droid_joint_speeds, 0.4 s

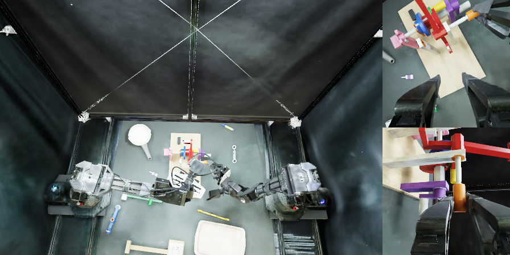R joints 4 11 58 -127 70 80, 135 -94 133, 69 71 -12, 16 1 99, 15. L joints -9 20 -14 33 84 -74, 46 5 200, 53 -11 -84, -43 -89 -16, 29. Camera -218 11 1249, 43 -1 -90, 2 -100 2

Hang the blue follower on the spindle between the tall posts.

[0.01, -0.02, 0.01, 0.01, 0.00, 0.00, 1.00, -0.48, -0.31, 0.55, -0.23, -0.19, 1.00, 0.50]
